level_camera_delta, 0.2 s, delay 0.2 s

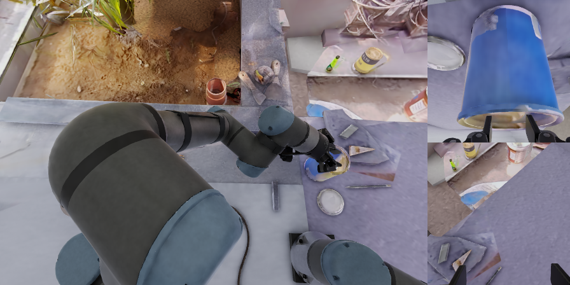R 618 335 126, 34 88 34, 69 2 -73, 88. L 376 642 202, 78 61 -13, 16 0 99, 40. Camera 767, -1 93 37, 100 1 0

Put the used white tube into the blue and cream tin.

R500500500500500500501 L470439504500500500501
